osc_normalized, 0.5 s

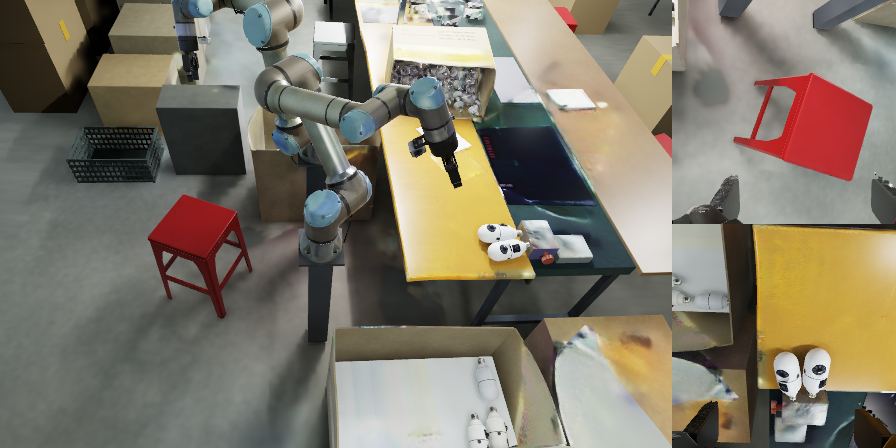R 368 -311 426, 46 -1 -89, -1 100 -1, 87. L -501 432 234, 5 -46 -88, -2 -89 46, 88. Camera -67 -1209 1304, 8 63 -77, 100 -6 5

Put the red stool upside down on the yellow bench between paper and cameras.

[0.000, 0.000, 0.000, 0.000, 0.000, 0.000, -0.99, -0.067, 0.031, -0.678, -0.400, -0.050, 0.081, -1.00]
